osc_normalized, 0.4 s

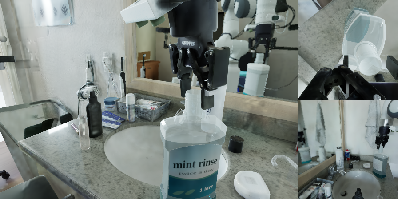R 382 -172 248, 12 -5 -99, 39 92 0, 65. Camera 85 -356 363, 65 68 -33, 72 -69 0

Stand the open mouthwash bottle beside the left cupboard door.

[0.000, 0.002, -0.001, 0.004, 0.007, -0.002, 0.88]
